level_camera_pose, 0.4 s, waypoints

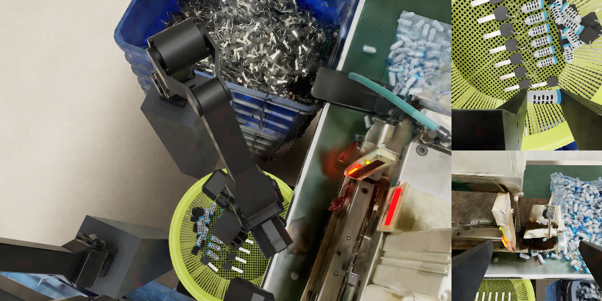R 50 480 -159, 72 63 -29, -37 0 -93, 86. L 34 778 69, -6 100 -1, -78 -4 62, 28. Camera 767, 0 97 26, 100 0 0
R512620210572563471463500407086 L508694267494600499422496562028

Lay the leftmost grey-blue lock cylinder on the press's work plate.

L516682263486595471405496532000
